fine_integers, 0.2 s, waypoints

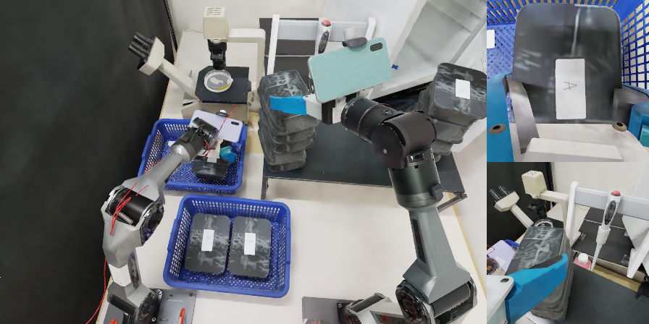R 399 -90 442, 81 36 -46, 40 -92 0, 118. L 463 147 72, 42 -1 -91, -4 -100 -1, 117. Camera -81 7 915, 53 3 -85, 6 -100 0
39892,-8962,44153,-24639,-5163,-14973,11822,46274,14726,7184,30632,-701,6817,11683

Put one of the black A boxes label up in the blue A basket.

42344,-8484,42841,-24578,-5062,-14911,10964,46250,14508,5637,30522,-700,6820,10126
